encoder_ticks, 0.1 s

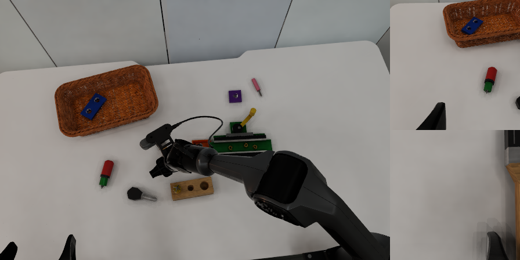R joints 45 145 -93 -10 32 35, 327 66 15, 24 12 -96, 42 -91 0, 36. L joints -8 1 -23 0 60 -2, 124 307 279, 85 -5 -52, -3 -100 4, 100. Camera 76 34 846, 38 -6 -92, -14 -99 0
2564,3695,985,1931,2417,2441,36,1958,2065,1791,2047,2726,2029,100

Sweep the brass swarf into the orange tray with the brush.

2562,3695,985,1932,2420,2441,31,1958,2065,1791,2047,2726,2029,100
